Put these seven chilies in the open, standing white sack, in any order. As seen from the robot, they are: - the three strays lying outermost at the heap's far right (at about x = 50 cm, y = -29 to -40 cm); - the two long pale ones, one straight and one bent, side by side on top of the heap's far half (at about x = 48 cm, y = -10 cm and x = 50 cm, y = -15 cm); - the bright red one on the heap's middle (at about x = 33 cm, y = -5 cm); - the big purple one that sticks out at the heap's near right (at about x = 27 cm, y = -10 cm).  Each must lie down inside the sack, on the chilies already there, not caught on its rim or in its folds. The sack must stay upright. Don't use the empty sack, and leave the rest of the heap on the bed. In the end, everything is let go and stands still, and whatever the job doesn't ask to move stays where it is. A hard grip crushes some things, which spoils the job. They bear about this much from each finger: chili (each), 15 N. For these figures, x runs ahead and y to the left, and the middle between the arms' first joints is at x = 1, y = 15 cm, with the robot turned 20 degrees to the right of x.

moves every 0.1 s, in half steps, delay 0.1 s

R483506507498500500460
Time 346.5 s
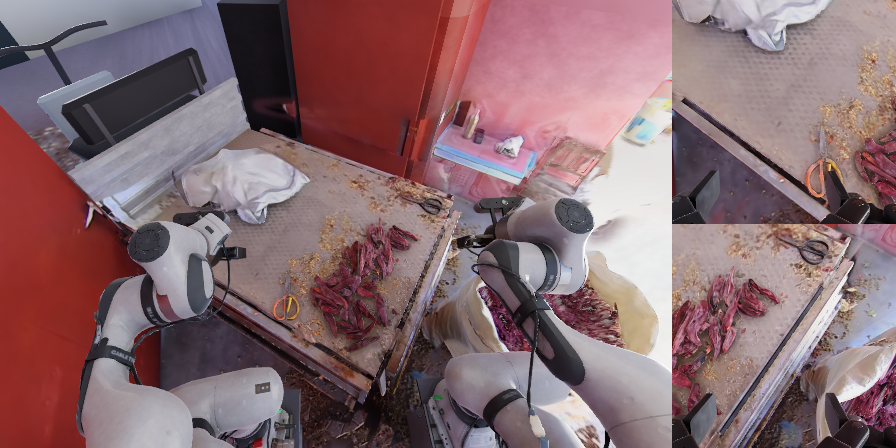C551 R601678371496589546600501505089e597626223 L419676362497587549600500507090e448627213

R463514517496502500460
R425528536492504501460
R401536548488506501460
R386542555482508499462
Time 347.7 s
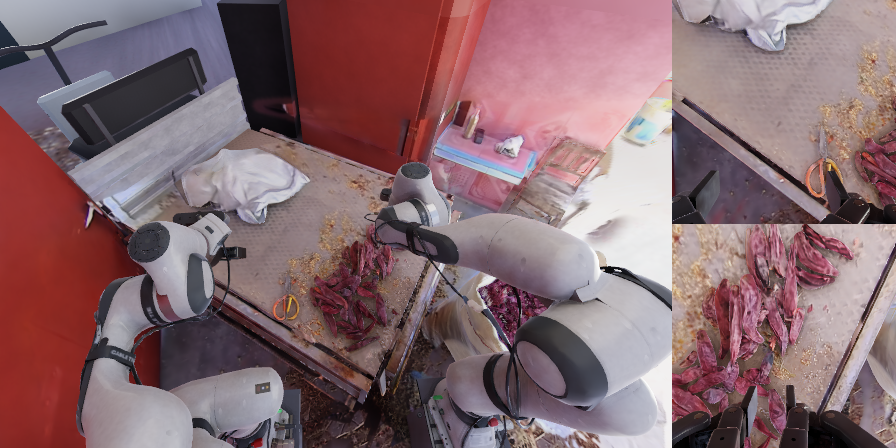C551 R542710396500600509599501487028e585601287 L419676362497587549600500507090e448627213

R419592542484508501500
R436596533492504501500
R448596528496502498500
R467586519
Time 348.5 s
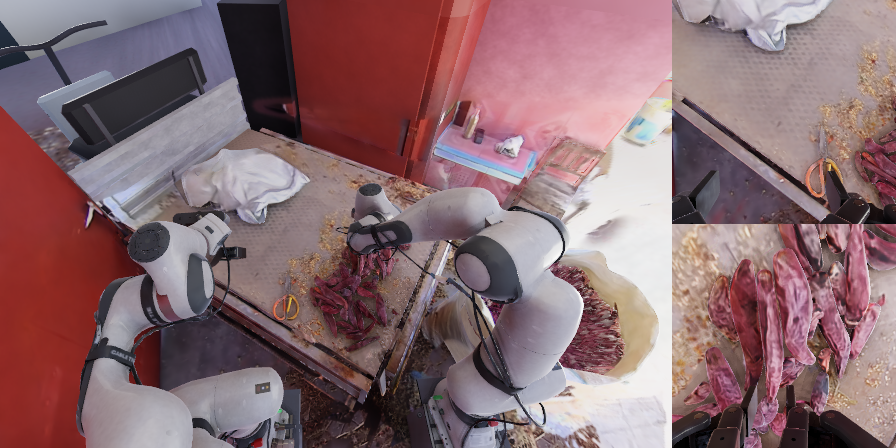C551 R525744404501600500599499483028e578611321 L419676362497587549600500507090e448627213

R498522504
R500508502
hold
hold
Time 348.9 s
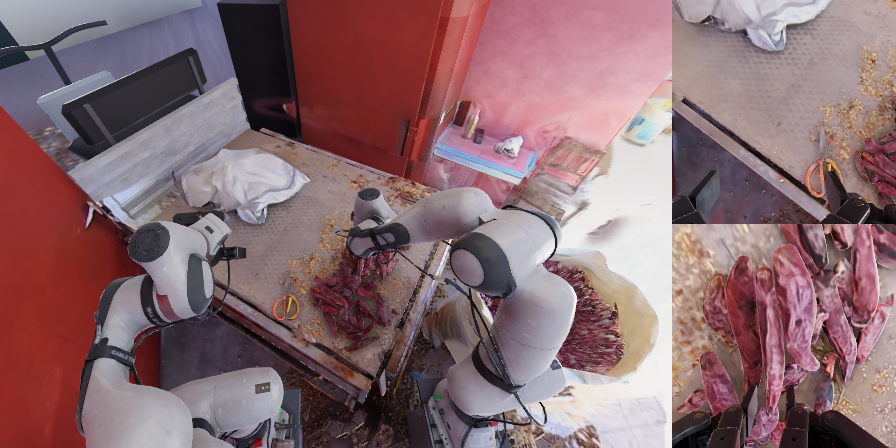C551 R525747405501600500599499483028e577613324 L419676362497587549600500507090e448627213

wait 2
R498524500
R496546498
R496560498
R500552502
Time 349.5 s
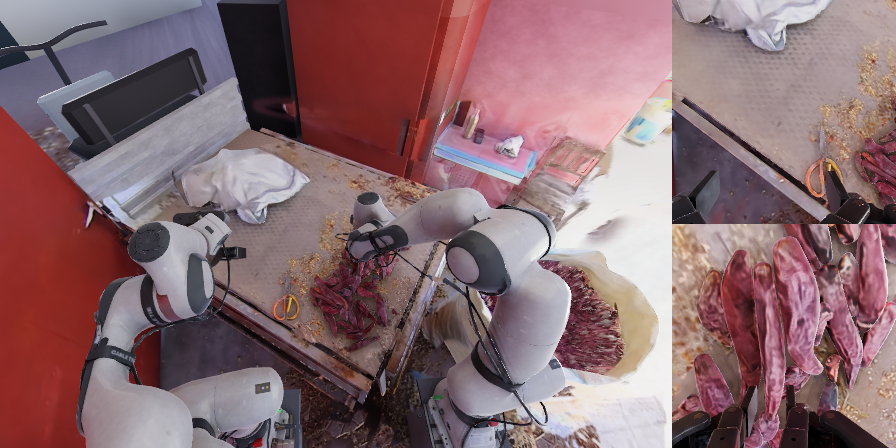C551 R524756404501600500599499483028e576615328 L419676362497587549600500507090e448627213

R502532504
R500524502
R498516502
R498510502
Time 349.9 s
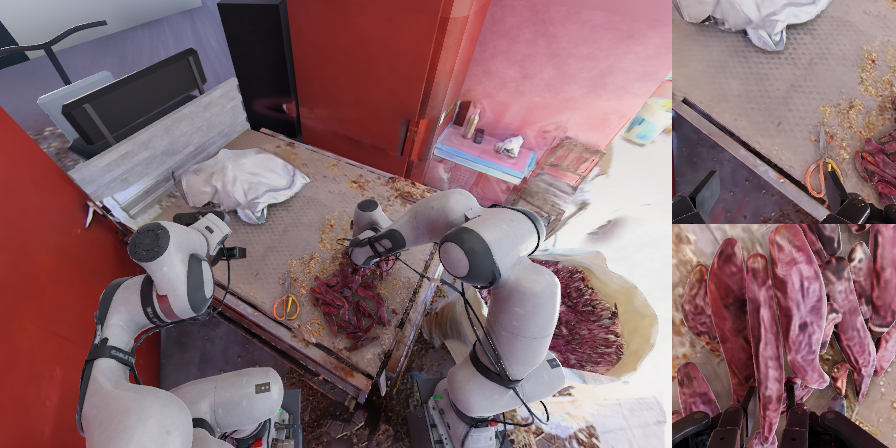C551 R524761404501600500599499483028e575617331 L419676362497587549600500507090e448627213

R498504502500500500492
R498502502500500500492
R500502502500500500493
hold
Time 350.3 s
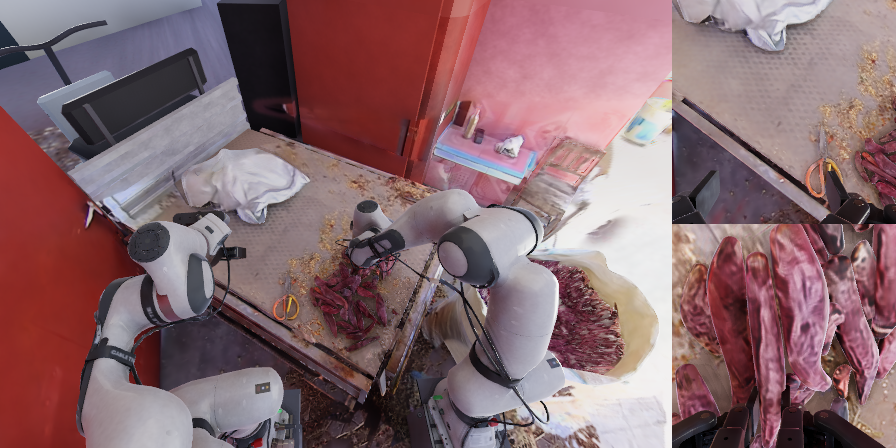C551 R524761405501600500599499483021e575617331 L419676362497587549600500507090e448627213

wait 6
R500486500
R500472500
R500444498
R500426494
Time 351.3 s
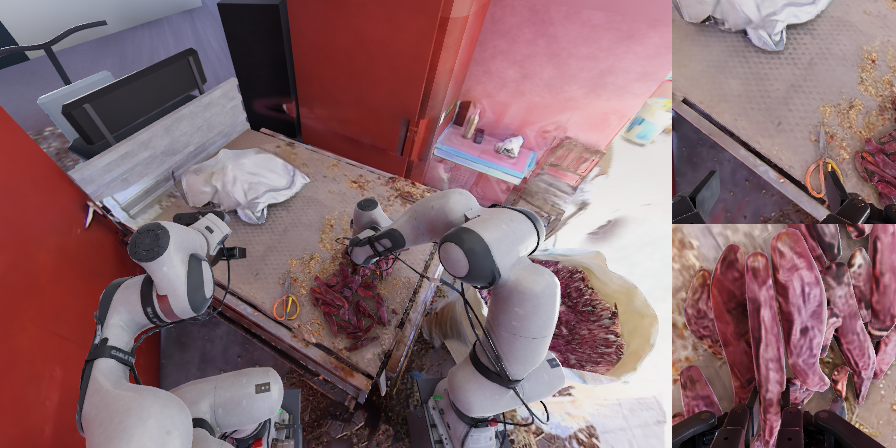C551 R524756405501600501599499483020e576616328 L419676362497587549600500507090e448627213

R502424494
R502436494
R500468494
R500490494
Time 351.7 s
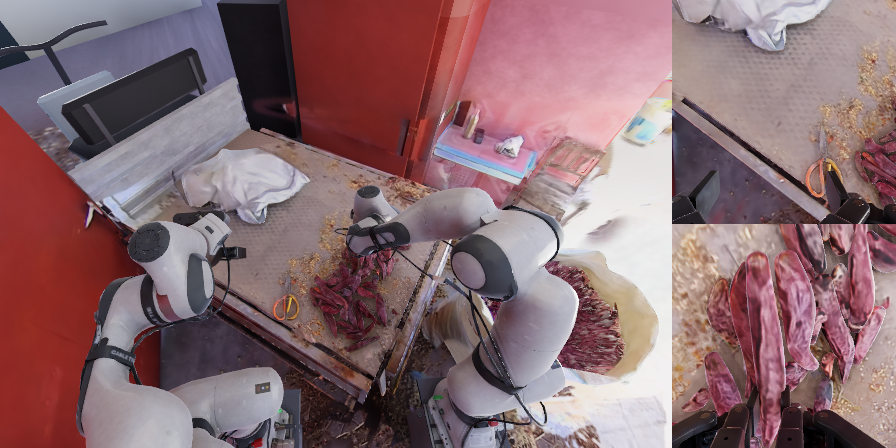C551 R524743405501600501599499483020e577611322 L419676362497587549600500507090e448627213

R500502496
hold
hold
hold
hold
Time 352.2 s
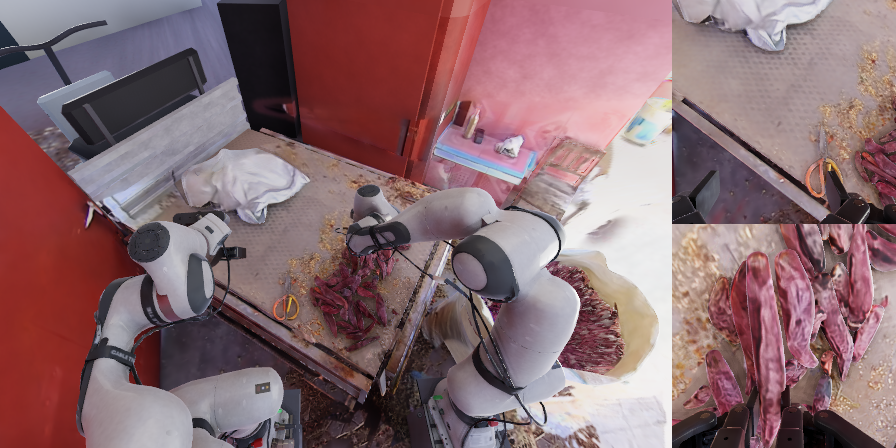C551 R524744405501600500599499483020e577611321 L419676362497587549600500507090e448627213

hold
hold
R531486488
R560474477
R602458464
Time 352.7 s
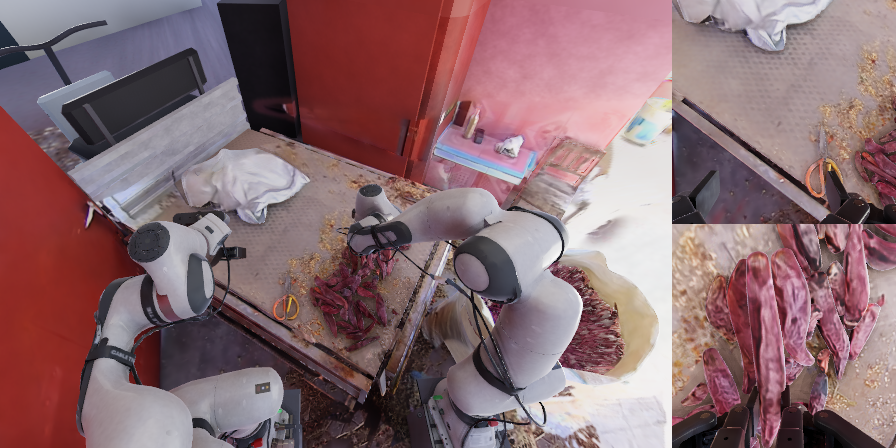C551 R530741403501600500599499483020e579608316 L419676362497587549600500507090e448627213

R615454457
R625456452502498500500
R625458452502496500500
R621462453500494500500
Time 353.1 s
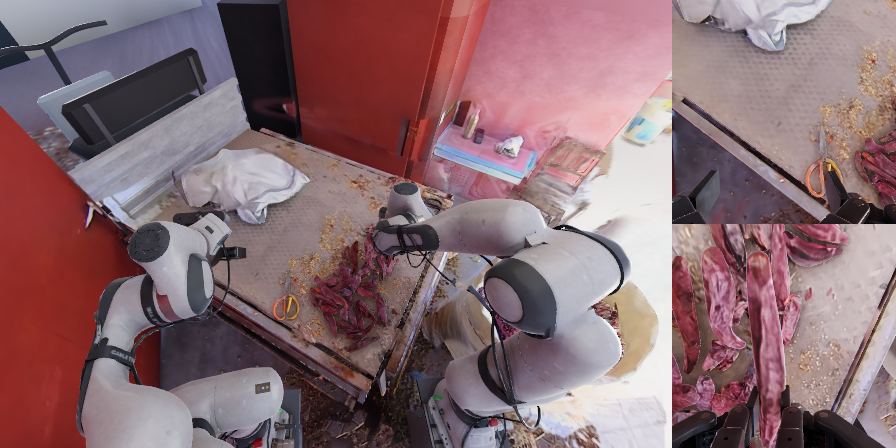C551 R555732394501600501599499485020e585602298 L419676362497587549600500507090e448627213

R623464454498492500500
R625468456500492500500
R625472454500494502500
R623474452500492502500
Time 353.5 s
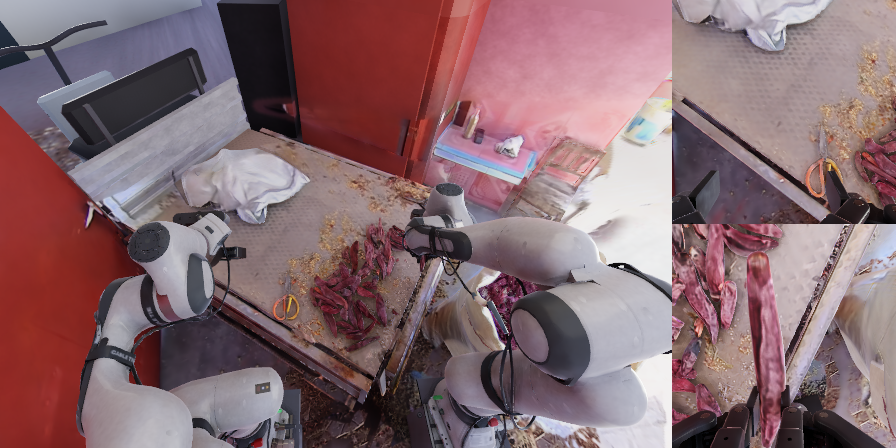C551 R582725385501600501599499490020e589600281 L419676362497587549600500507090e448627213

R625476454500492500500
R627480456500492500500
R629484454500490500500
R629486454500490500500
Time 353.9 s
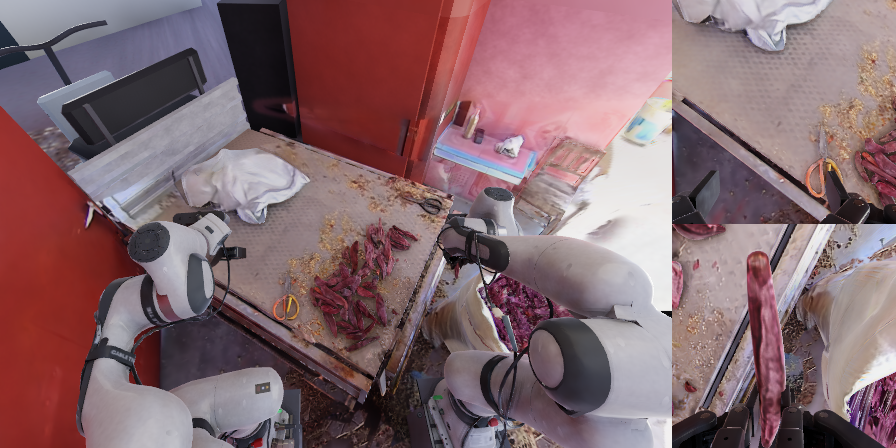C551 R609720375500600501600500496020e591601269 L419676362497587549600500507090e448627213

R629488454500490500500
R627492454500490500500
R629494456500490500500
R629496456498490500500
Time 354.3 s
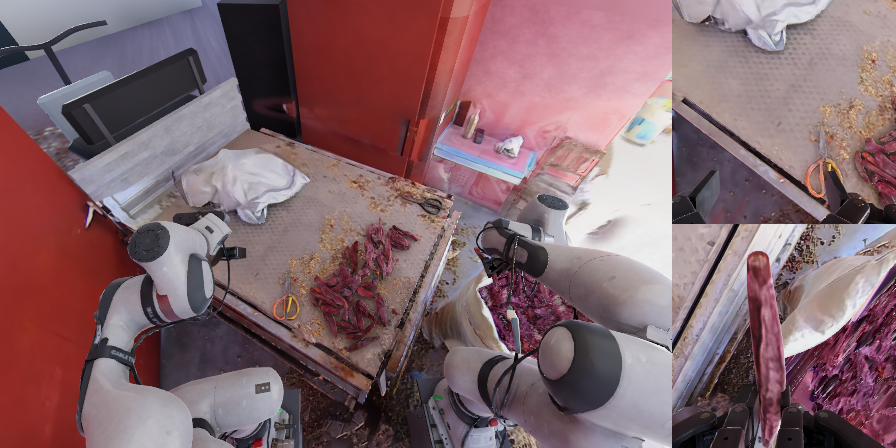C551 R636718366500600502600500503020e593601266 L419676362497587549600500507090e448627213

R629500458498492500500
R633502458498492500500
R631502458500490498500
R631500458500490498500
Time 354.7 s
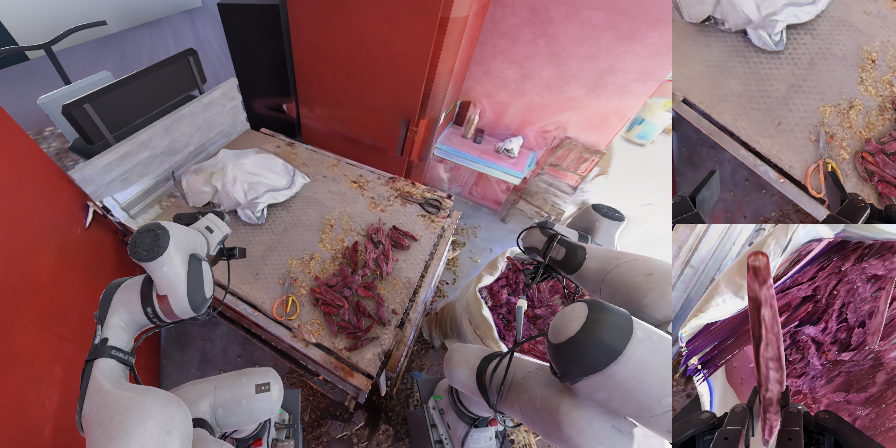C551 R664718356500600501600500510020e597601270 L419676362497587549600500507090e448627213

R629502458500492500500
R631508458498494500500
R631516460500494500500
R627532462500494500500
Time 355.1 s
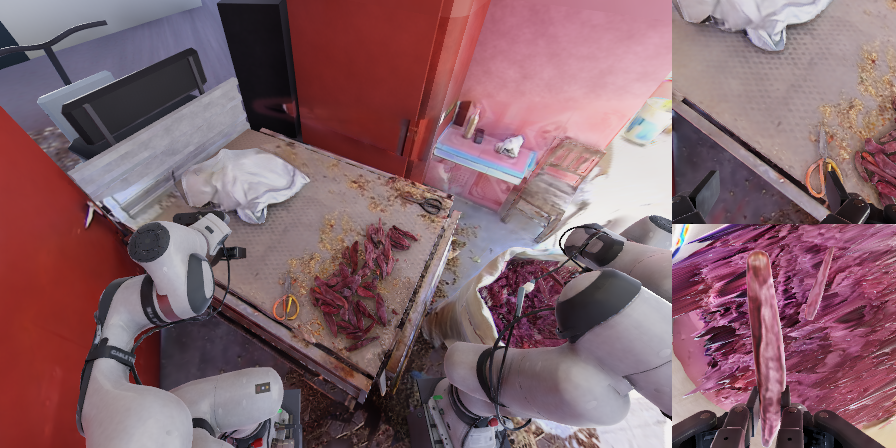C551 R691719346501600501599499515020e605601282 L419676362497587549600500507090e448627213

R625544462500494502500
R614566467
R604582472500496500500
R577602480
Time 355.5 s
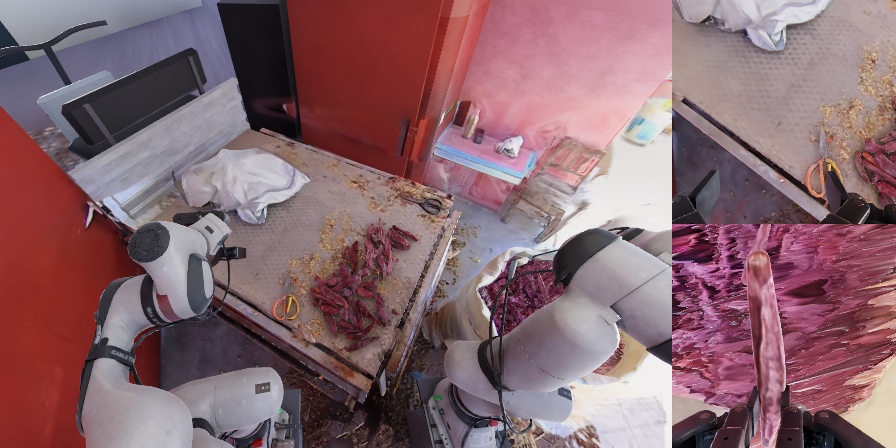C551 R714732338500600500598500518020e616607302 L419676362497587549600500507090e448627213

R559608485
R532598498
R520588500
R508568503
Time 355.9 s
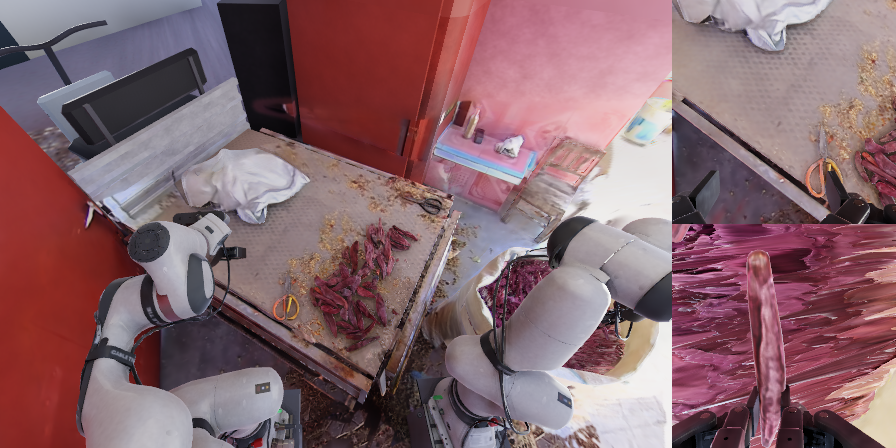C551 R722755336500600501598500519020e628617318 L419676362497587549600500507090e448627213

R506558502
R506538502
R504524502
R504510502500500500510
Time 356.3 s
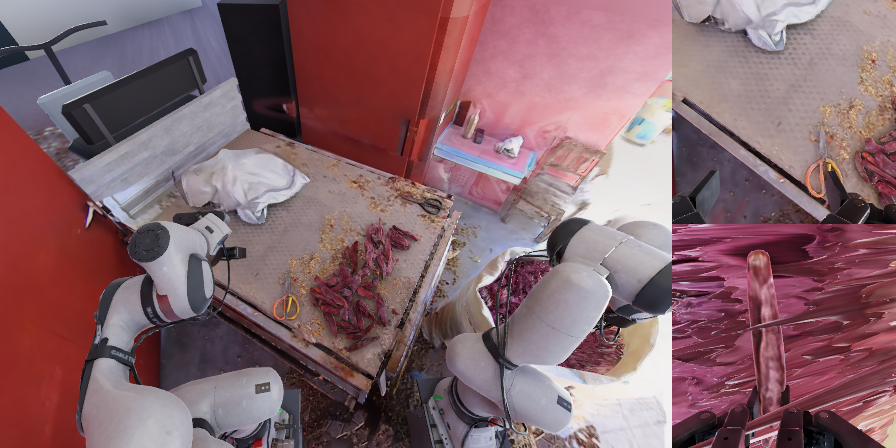C551 R722763336500600501598500519021e632621321 L419676362497587549600500507090e448627213

R504504502500500500510
R504502502500500498509
hold
hold
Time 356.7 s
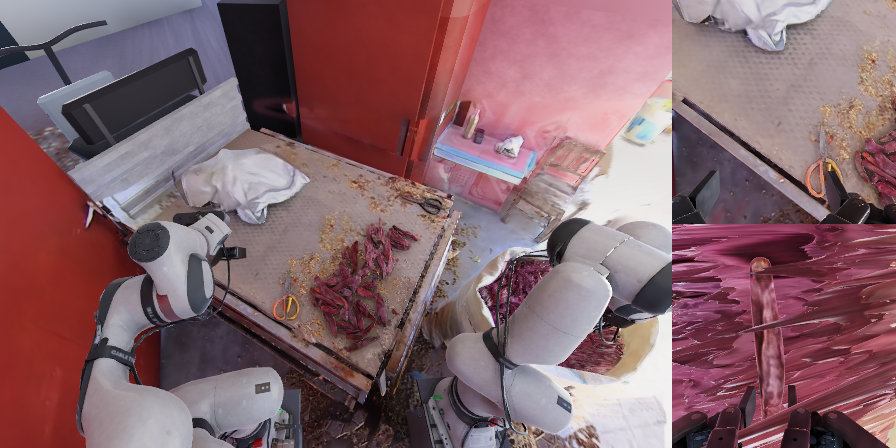C551 R722763336500600501598500519031e632622321 L419676362497587549600500507090e448627213

hold
hold
R502478500
R500454500
R488404503
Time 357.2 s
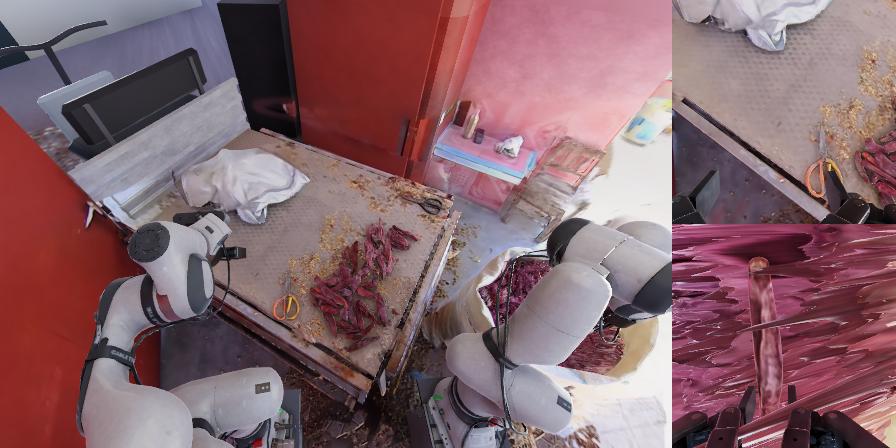C551 R723759336501600501598499519031e629619319 L419676362497587549600500507090e448627213

R476376506
R447374518
R426390528
R401420540498502500515
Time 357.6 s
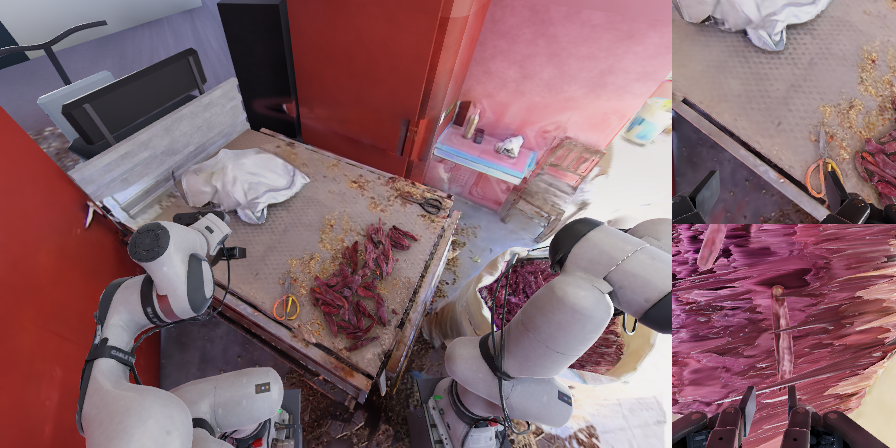C551 R714735341500600502598499519031e618608305 L419676362497587549600500507090e448627213

R391434547498504500515
R381458547498504500513
R380472551
R376488554500504500500
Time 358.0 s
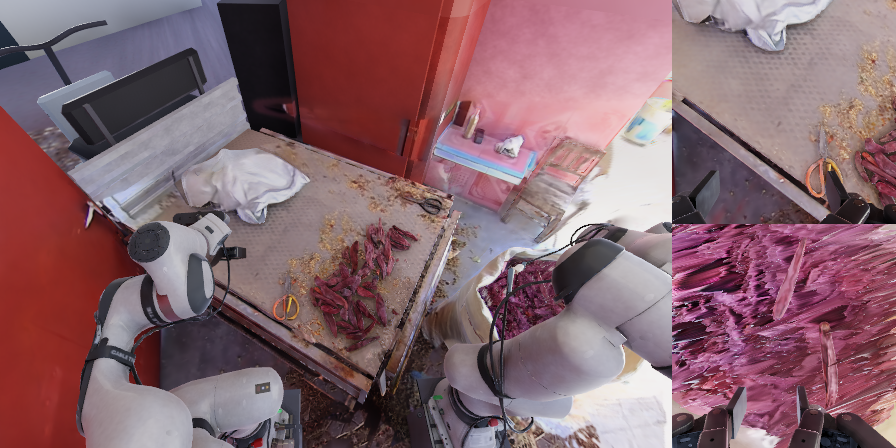C551 R690724352500600501598500517046e607601288 L419676362497587549600500507090e448627213

R378494554500506498500
R378498554498506498500
R378498558498506498500
R378500558500506500500
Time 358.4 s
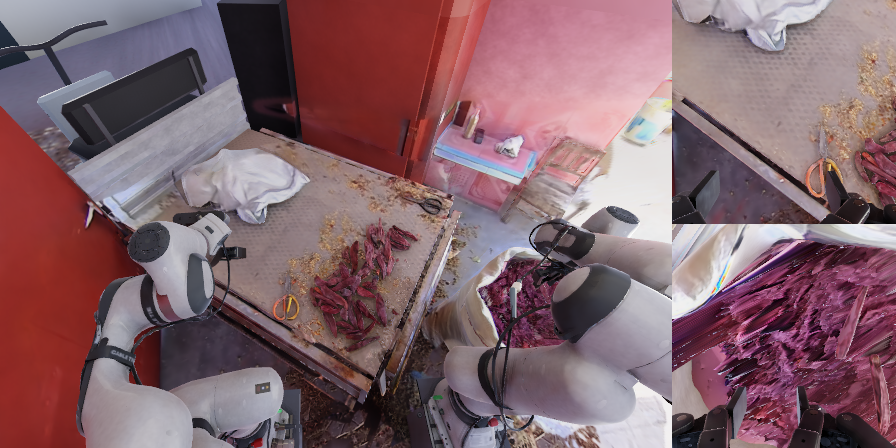C551 R664723364500600501599500513046e602600279 L419676362497587549600500507090e448627213

R380498555500506500500
R378500556500508500500
R378500558500508500500
R378506558500506500500
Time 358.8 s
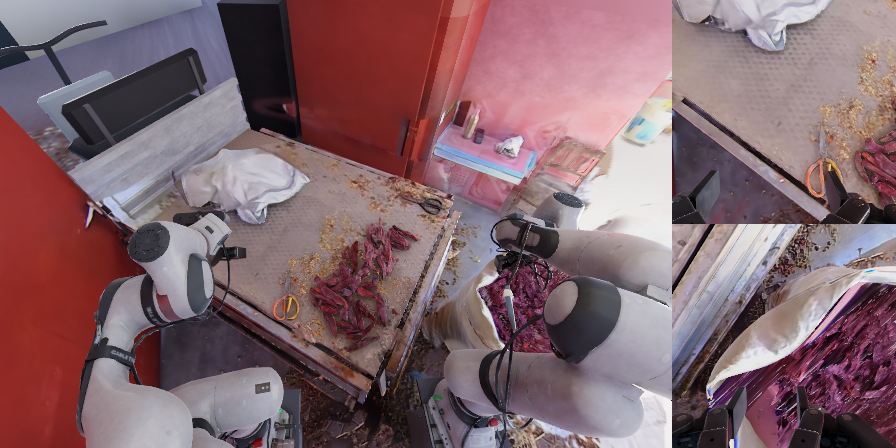C551 R638723377500600501600500509046e599600280 L419676362497587549600500507090e448627213

R380508557500506500500
R380514559500508500500
R380514561500508500500
R382518559
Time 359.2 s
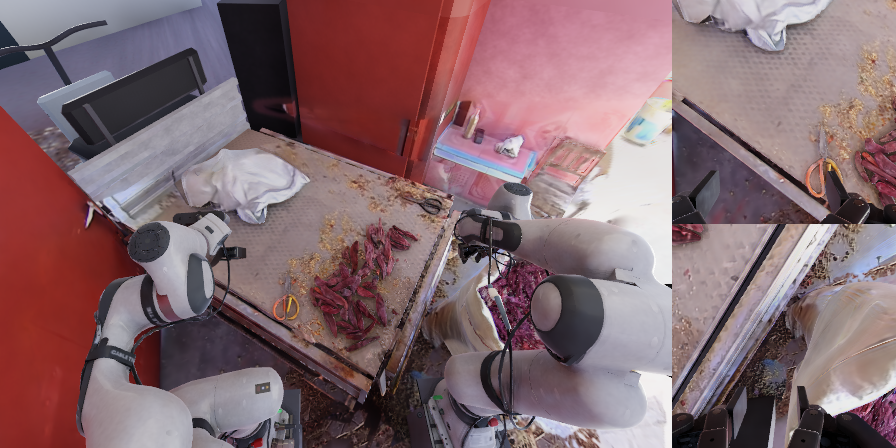C551 R609726390500600501600500504046e595600288 L419676362497587549600500507090e448627213

R382520559500506498500
R382524559500506498500
R382528561498506500500
R384532561
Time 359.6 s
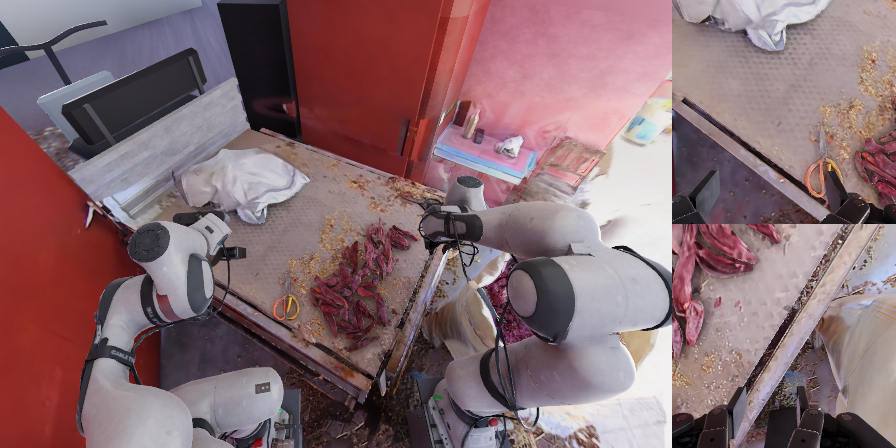C551 R583732403500600500600500501046e590602302 L419676362497587549600500507090e448627213

R384532561500504500500
R384536559
R384538559
R396540558
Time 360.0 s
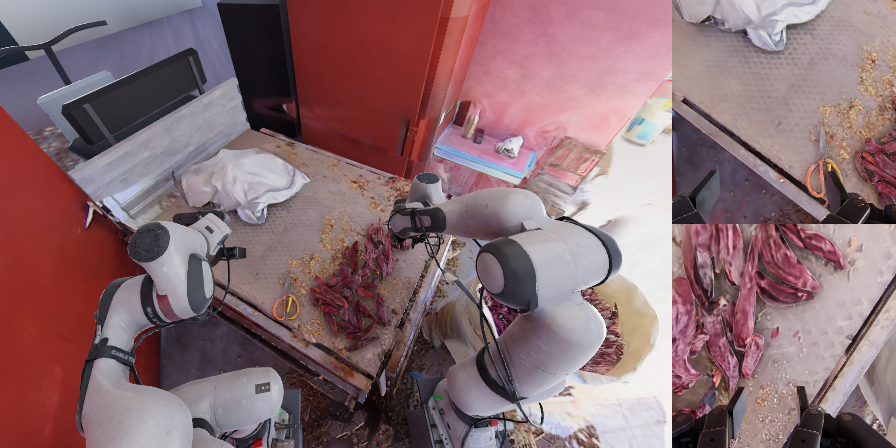C551 R561738413500600501600500500046e584607315 L419676362497587549600500507090e448627213

R402540556
R417534545
R427530540
R444524532
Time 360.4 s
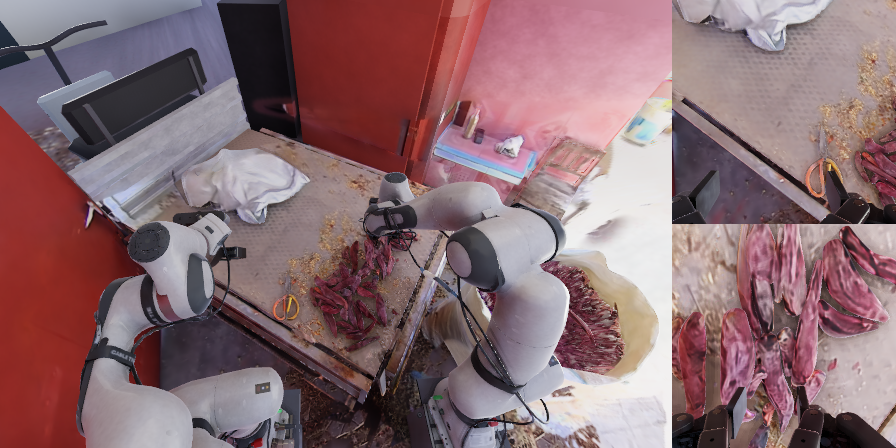C551 R542747422500600501600500500046e577615328 L419676362497587549600500507090e448627213

R454520528
R471514518
R481508512
R494502504
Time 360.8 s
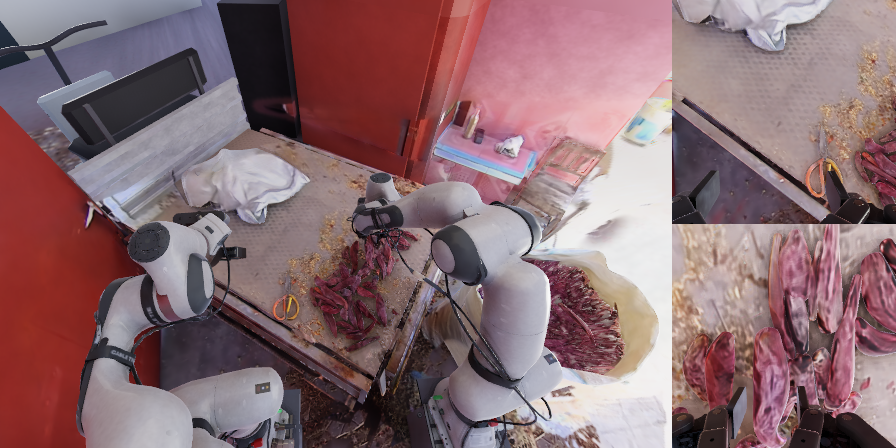C551 R534750426500600501600500500046e574620333 L419676362497587549600500507090e448627213

hold
hold
hold
R502522502500502498500
R500544502
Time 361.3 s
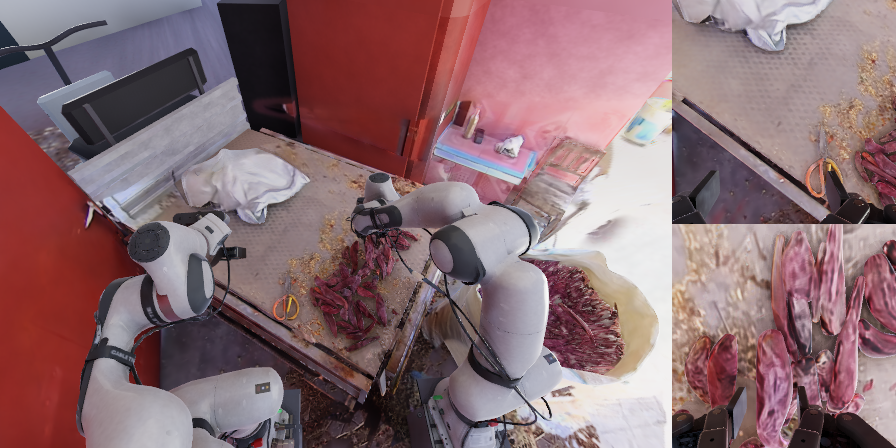C551 R534753426500600500600500499046e573622335 L419676362497587549600500507090e448627213

R498556504
R498548504
R500528504
R500520502
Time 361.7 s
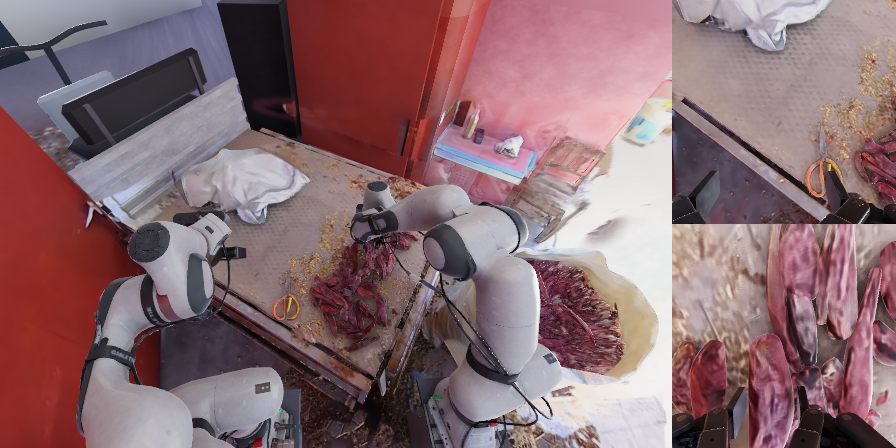C551 R534761426500600500600500499046e572625338 L419676362497587549600500507090e448627213

R500514502
R500510502
R500504502500500500491
R500502504500500500491
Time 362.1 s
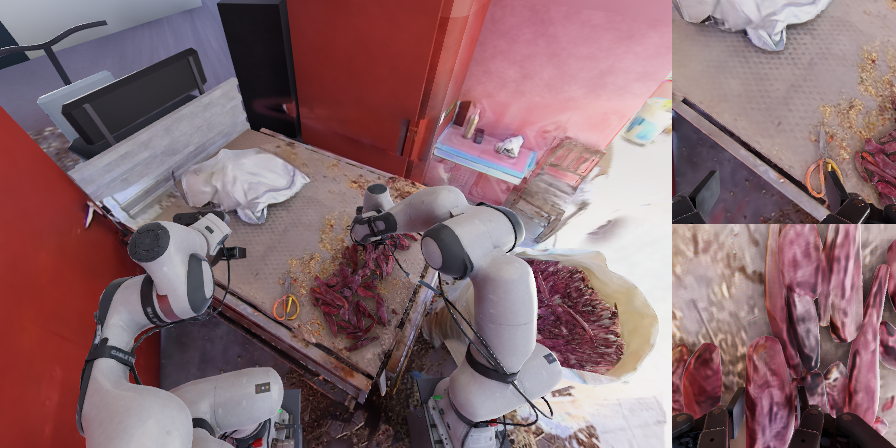C551 R534763426501600500600499499044e571626339 L419676362497587549600500507090e448627213

R500500502500500500492
hold
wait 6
R500486500
R500472500
